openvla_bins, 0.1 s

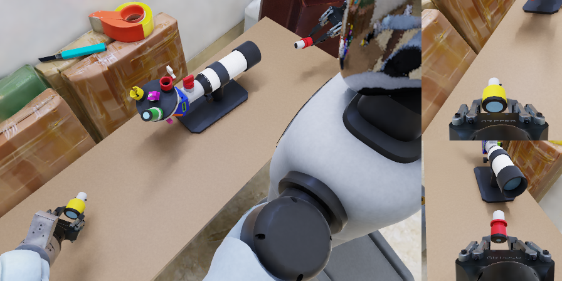R 342 -340 1139, -69 54 48, -43 -84 33, 30. L -356 183 873, -6 -19 98, 93 35 12, 45. Camera 1415, 0 -51 -86

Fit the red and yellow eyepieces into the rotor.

128 128 128 128 128 128 1 127 109 130 119 136 143 0
